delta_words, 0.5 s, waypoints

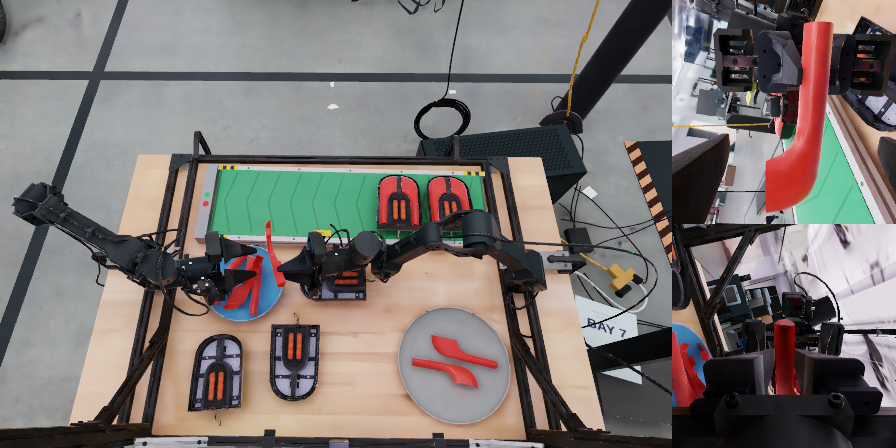R -120 860 272, -95 -19 -25, 12 -95 29, 19. L -187 844 289, 95 23 23, -15 94 -31, 79. Camera 1034, 0 91 41, 100 0 0

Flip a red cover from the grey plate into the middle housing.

R up 3 away 5 tipnear 1 tipleft 1 close 5 L right 0 open 1
